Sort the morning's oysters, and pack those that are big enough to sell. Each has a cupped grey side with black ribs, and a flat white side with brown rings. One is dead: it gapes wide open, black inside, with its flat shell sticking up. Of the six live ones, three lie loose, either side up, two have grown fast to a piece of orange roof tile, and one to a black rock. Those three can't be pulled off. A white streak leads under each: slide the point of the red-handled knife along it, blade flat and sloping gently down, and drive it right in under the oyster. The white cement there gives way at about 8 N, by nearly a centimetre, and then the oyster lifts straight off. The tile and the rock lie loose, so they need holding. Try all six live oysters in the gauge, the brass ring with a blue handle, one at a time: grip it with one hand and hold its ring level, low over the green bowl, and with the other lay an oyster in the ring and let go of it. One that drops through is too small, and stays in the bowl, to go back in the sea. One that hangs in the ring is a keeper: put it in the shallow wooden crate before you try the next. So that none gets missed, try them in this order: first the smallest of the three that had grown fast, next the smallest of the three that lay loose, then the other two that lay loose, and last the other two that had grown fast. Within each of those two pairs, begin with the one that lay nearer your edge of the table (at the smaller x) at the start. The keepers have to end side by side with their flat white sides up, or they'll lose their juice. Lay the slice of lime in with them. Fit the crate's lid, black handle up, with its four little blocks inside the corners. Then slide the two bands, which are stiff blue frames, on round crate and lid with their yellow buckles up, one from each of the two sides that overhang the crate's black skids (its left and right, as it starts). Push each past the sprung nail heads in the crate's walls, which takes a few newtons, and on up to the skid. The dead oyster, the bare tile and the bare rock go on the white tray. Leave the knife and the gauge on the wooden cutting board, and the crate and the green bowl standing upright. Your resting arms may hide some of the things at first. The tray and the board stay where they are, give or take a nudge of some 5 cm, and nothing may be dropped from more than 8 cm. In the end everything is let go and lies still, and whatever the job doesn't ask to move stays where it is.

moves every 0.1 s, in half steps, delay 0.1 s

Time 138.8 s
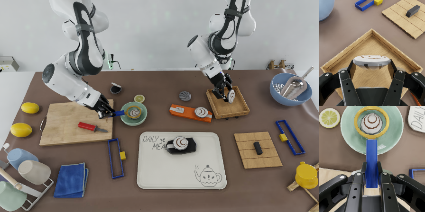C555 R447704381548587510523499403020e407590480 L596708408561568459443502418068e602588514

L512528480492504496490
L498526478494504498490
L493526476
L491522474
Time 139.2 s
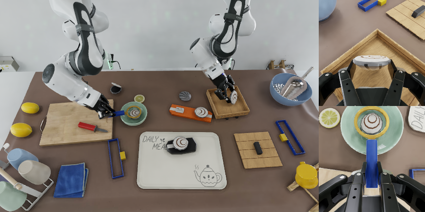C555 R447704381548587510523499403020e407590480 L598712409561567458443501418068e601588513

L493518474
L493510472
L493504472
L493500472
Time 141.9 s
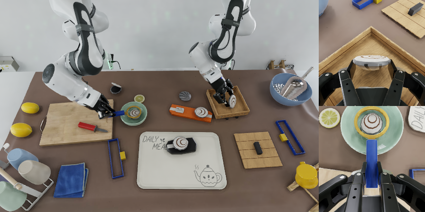C555 R447704381548587510523499403020e407590480 L597714405561566456441500419068e600588507

L502500504
L502500504
hold
hold
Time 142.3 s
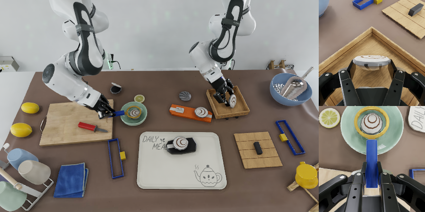C555 R447704381548587510523499403020e407590480 L597714406561566456441500419068e600588508

hold
hold
L498500500500500500514
L498500500500500500508
L498500500500500500508
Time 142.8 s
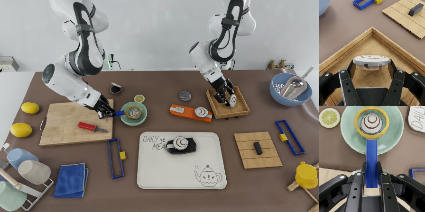C555 R447704381548587510523499403020e407590480 L597714406561566456441500419070e600588508

hold
hold
hold
hold
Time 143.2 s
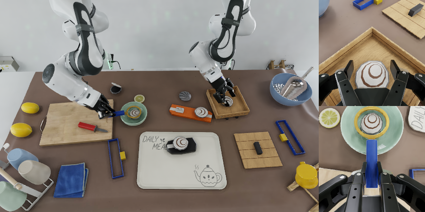C555 R447704381548587510523499403020e407590480 L597714406561566455441500419075e600588508

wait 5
L500480500502502502500
L500460500
L498456500516524514513
L498458502527544527513
L500466508539562539512
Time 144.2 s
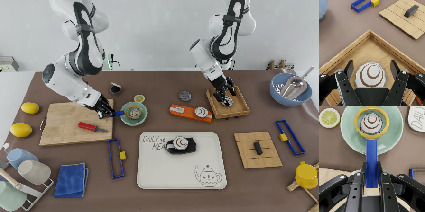C555 R447704381548587510523499403020e407590480 L596710404555570454434502425088e603588514

L504470514543568541500
L500476516545572539500
L490480516549574537500
L480488514553578533500e606514506
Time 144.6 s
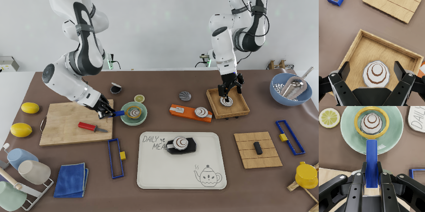C555 R447704381548587510523499403020e407590480 L598706406527587460414504449088e613589525

L474490511557582529500e603512476
L474496509560580523500e583508452
L476496505560578517500e556502431
L480494498550566511500
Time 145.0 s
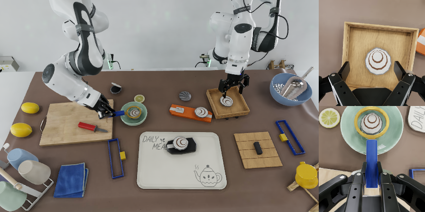C555 R447704381548587510523499403020e407590480 L595707411505598481401502485088e624591524

L484496490540552505500
L492500480526534501500
L498504478518522498500
L505506474510512498500
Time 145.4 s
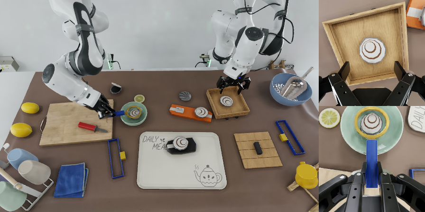C555 R447704381548587510523499403020e407590480 L592706412500600496400500507088e628591518

L509502476506506500500
L509500476
L509498476
L508496478
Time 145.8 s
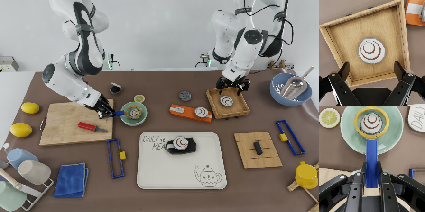C555 R447704381548587510523499403020e407590480 L592707412500600499401501511088e626590515

L506498480
L504500486
L500502492
hold
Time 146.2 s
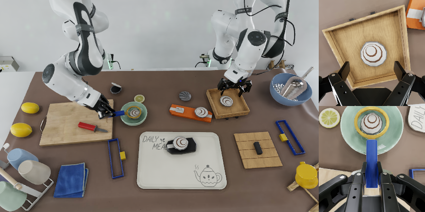C555 R447704381548587510523499403020e407590480 L593707410500600500401500511088e625590513

hold
hold
hold
hold
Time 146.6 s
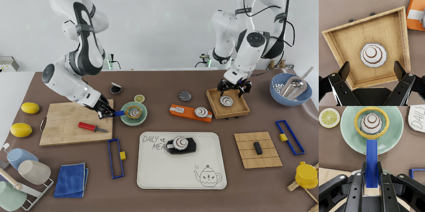C555 R447704381548587510523499403020e407590480 L593707409500600500401500511088e624590512

hold
hold
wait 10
L502502504
L502502504
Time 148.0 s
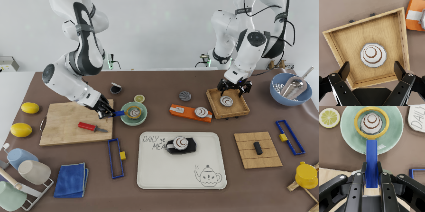C555 R447704381548587510523499403020e407590480 L593707409500600500401500511088e625590513

L502502504
hold
hold
hold
hold
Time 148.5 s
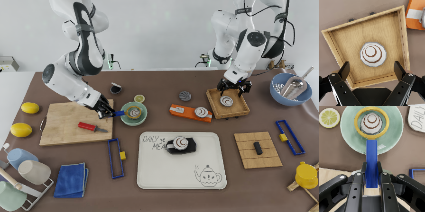C555 R447704381548587510523499403020e407590480 L593707410499600500401499511088e625590513

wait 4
L498520498
L498536498
L498542496
L498548492
L498548486
L496544484
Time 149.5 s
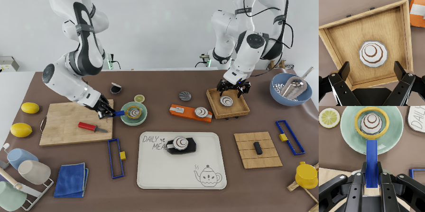C555 R447704381548587510523499403020e407590480 L593711411499600500401499511088e625590512

L496540484
L494536484
L494532484
L494532484
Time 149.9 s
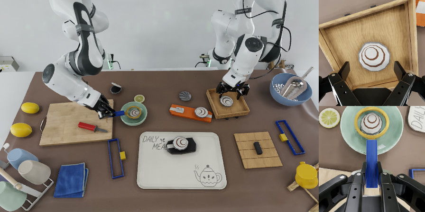C555 R447704381548587510523499403020e407590480 L593715411499600500401499511088e623589510

L492532484
L492528484
L492524484
L492520484
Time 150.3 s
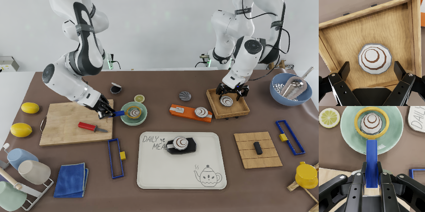C555 R447704381548587510523499403020e407590480 L593717411499600500401499511088e621589509

L492516484
L492514484
L490514484
L492512486
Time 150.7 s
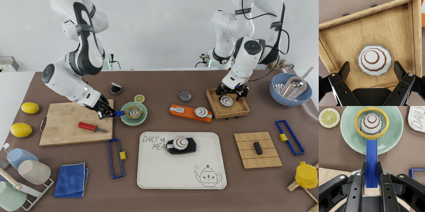C555 R447704381548587510523499403020e407590480 L593718411499600500401499511088e621589508

L496510488
L500504490
L502498492
L502494494
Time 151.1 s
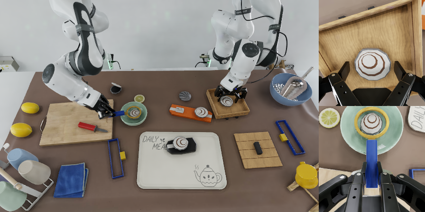C555 R447704381548587510523499403020e407590480 L592720409500600500401500511088e619589505

L502494498
L500496502
L500498504
L500498504
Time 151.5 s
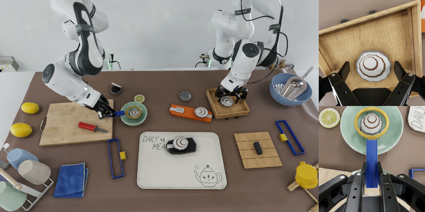C555 R447704381548587510523499403020e407590480 L592720409500600500401500511088e619589505

L500498504
L500498504
L500498504
L500498504
L500498504
L500498504
L500498502
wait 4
L500496502500500500460
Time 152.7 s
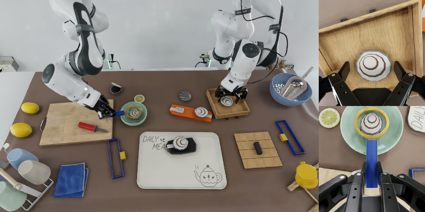C555 R447704381548587510523499403020e407590480 L593720409500600500401500511088e619589505

L500496502500500500460
L500498502500500500460
L500498500500500500460
L500500500500500500460
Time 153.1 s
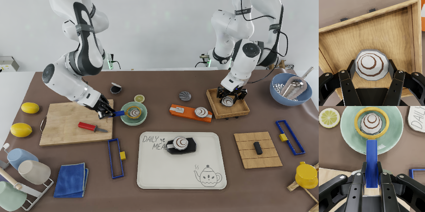C555 R447704381548587510523499403020e407590480 L592719409500600500401500511068e619589505

L500500500500500500460
L500500500500500500460
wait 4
L500482500500504500490
L500462500500510500490
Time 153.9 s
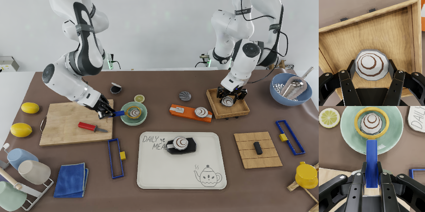C555 R447704381548587510523499403020e407590480 L592719409500600501401500511068e620589506

L506448494498524500490
L512440488498536500490
L524446481496544498490
L537454473496548496490
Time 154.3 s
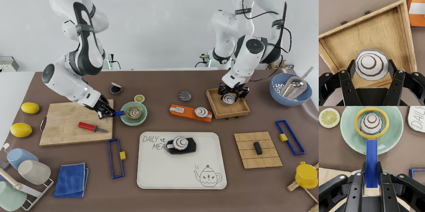C555 R447704381548587510523499403020e407590480 L593713409498600501403498523068e622589508

L549470467496550494490
L555480463498550494490
L541490471498536494490
L535500473498530492490
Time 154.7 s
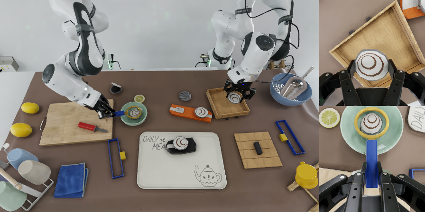C555 R447704381548587510523499403020e407590480 L599707405497600501412497548068e625590510

L531508473498530492490
L527520475498524490490
L525526477498514490490
L521530476498506490490
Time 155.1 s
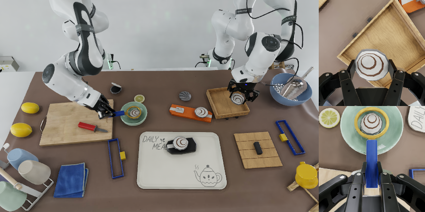C555 R447704381548587510523499403020e407590480 L601708404496600501418496558068e626590509

L517532476496504490490
L515530474496502490490
L513532476496502490490
L510532478496502492490
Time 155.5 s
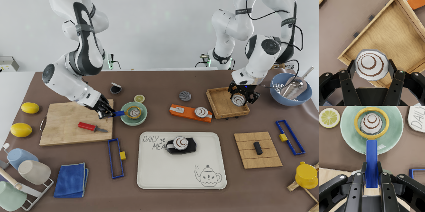C555 R447704381548587510523499403020e407590480 L602710403497600502419497559068e625590507

L508528478496502494490
L506522480496500494490
L504518482496500494490
L502514482496500496490
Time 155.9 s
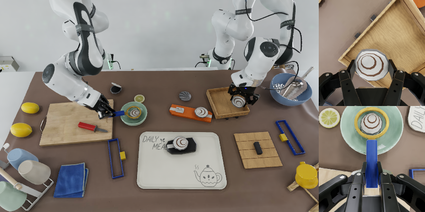C555 R447704381548587510523499403020e407590480 L603712403499600502419498559068e623590505

L502514482496500496490
L504514482496500496490
L504512486
L504510490
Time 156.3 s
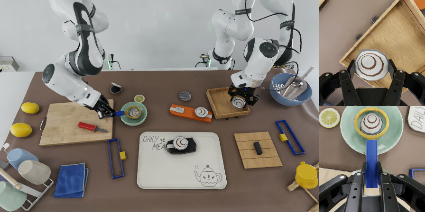C555 R447704381548587510523499403020e407590480 L603713401499600501419499559068e622589504

L502504494
hold
L500496498
L500496500
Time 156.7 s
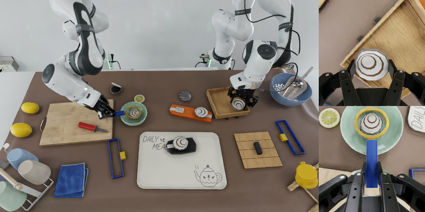C555 R447704381548587510523499403020e407590480 L604714400501600500420501559068e621589502

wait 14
L498502506
L496506508
L496512508
L496518508
L496520506
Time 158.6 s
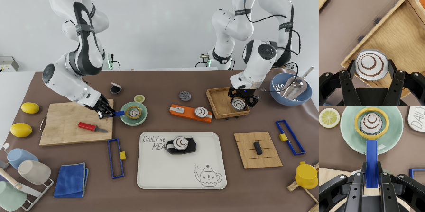C555 R447704381548587510523499403020e407590480 L604714401501600501420500559068e621589502

L496522502
L496526498
L498524496
L498524494
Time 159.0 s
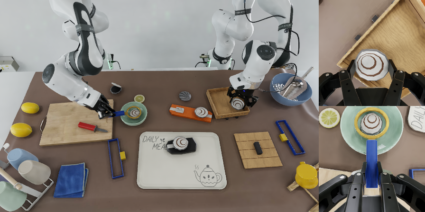C555 R447704381548587510523499403020e407590480 L603716402500600501420500559068e621589502

L500524492
L500522492
L502520490
L502520490
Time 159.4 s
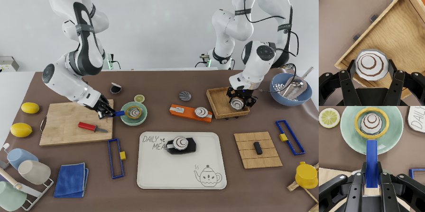C555 R447704381548587510523499403020e407590480 L603716402500600501419499559068e621589502

L502518490
L502518490
L502516492
L502512494
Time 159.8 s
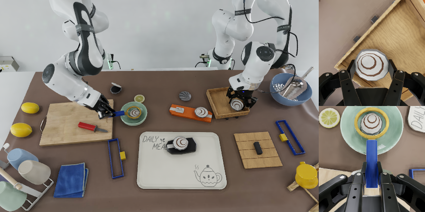C555 R447704381548587510523499403020e407590480 L603718402500600500419500559068e620589501

L502506496
hold
L500496498
L500496500
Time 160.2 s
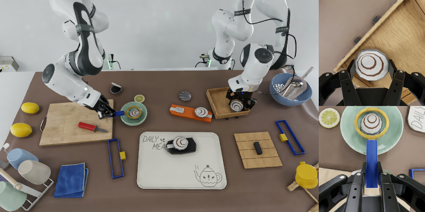C555 R447704381548587510523499403020e407590480 L603719401501600500419500559068e618589500

L500496500
L500496500498500500514
L500496500498500500508
L500496500500500500508
L500496502
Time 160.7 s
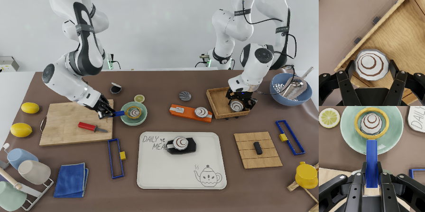C555 R447704381548587510523499403020e407590480 L603719401501600500419501559077e618589500

L500496502
L500496502
L500496502
L500496502
L500496502
L500496502
L500496502
L500496502
L502474502
L502454502500498500500
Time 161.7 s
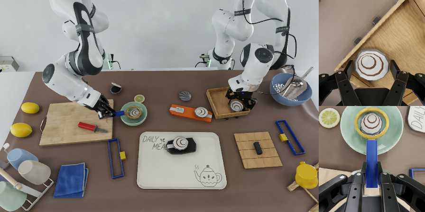C555 R447704381548587510523499403020e407590480 L603719401500600500419500559075e619589501

L484440508506488496511
L466436515508478492511
L439448525520458484510
L423462530530444479500
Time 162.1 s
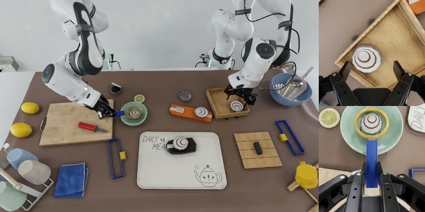C555 R447704381548587510523499403020e407590480 L599711403500600504416498554086e620589503

L397478536543432477500
L375492535548424479500
L359506533552424481500
L353516531552424483500
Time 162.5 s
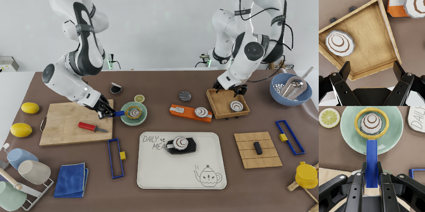C555 R447704381548587510523499403020e407590480 L583703412501597526403495523086e614589500

L351522531552426487500
L351520531552424491500
L363520529552426499500
L377518525550426503500
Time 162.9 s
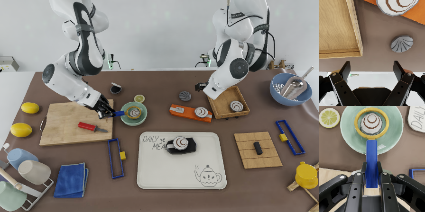C555 R447704381548587510523499403020e407590480 L557702420485584552402496479086e597591489

L398522520542436507500
L416522516536442507500
L432530513524460505500
L442536513516474500500
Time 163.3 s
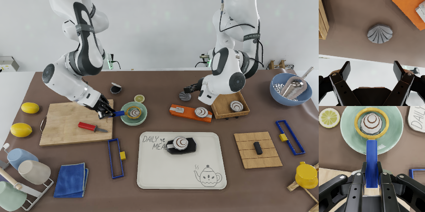C555 R447704381548587510523499403020e407590480 L543702424467574559411497455086e591594484

L460544511510486498500
L476552507506490496500
L488548500504490496500
L494544496502490496500
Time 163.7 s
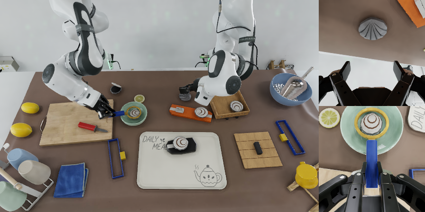C555 R447704381548587510523499403020e407590480 L538704426464570561413498451086e589594483

L496538494502490496500
L496536494500490496500
L496534494500490496500
L496534494500490496500
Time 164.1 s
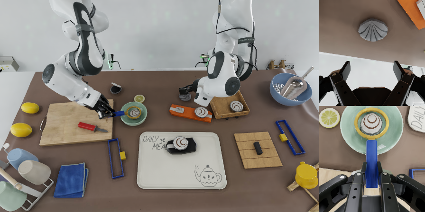C555 R447704381548587510523499403020e407590480 L537705425463571561414498450086e588595483

L496530498502492498500
L498522500
L498512498
hold
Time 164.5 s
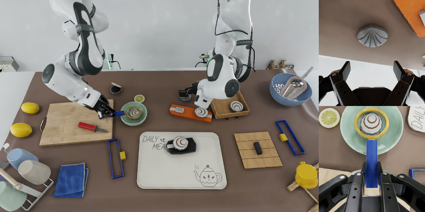C555 R447704381548587510523499403020e407590480 L537709425462570560415500447086e587595482

L500496498
L500494498
L500494498
L498494498
L498494498
L498494498
L498494500
L500494500
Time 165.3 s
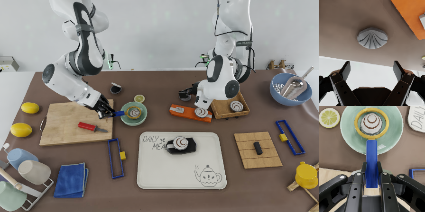C555 R447704381548587510523499403020e407590480 L537710425462570560416500446086e587596481

L500496502
L500496502
L502498502
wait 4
R500496502502500494490 L502520502
R500494502504500488490 L502536502
R498494502504500486490 L502542502500498500500
